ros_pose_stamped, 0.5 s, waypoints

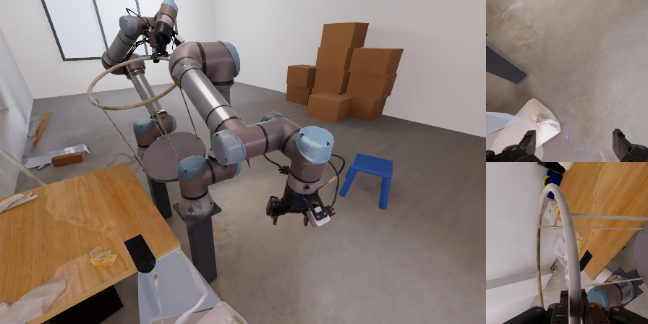R -43 -13 1080, 53 54 -65, -51 -41 -76, 15. L -110 731 666, -9 -18 -98, -76 65 -5, 87. Camera 305 1029 1155, -54 -68 -49, -79 62 0
right_pose: {position: {x: -0.0430, y: -0.0132, z: 1.0801}, orientation: {x: -0.829, y: 0.374, z: -0.144, w: 0.391}}
right_gripper: {position: 0.0153}
left_pose: {position: {x: -0.1104, y: 0.7314, z: 0.6663}, orientation: {x: 0.414, y: -0.905, z: 0.063, w: 0.081}}
left_gripper: {position: 0.0868}

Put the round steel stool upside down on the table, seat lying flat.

right_pose: {position: {x: 0.1346, y: 0.0505, z: 1.1101}, orientation: {x: -0.721, y: 0.553, z: -0.232, w: 0.348}}
right_gripper: {position: 0.0003}
left_pose: {position: {x: -0.1097, y: 0.7318, z: 0.6662}, orientation: {x: 0.415, y: -0.904, z: 0.062, w: 0.082}}
left_gripper: {position: 0.0867}
